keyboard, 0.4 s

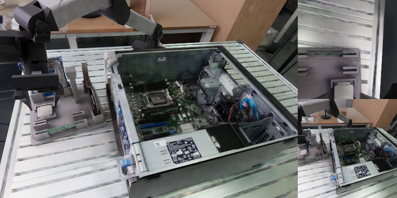R -272 459 371, 7 89 -46, -90 -15 -41, 62. Camera 512, 9 72 69, 99 -12 0

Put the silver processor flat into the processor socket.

> a1 f3 x1
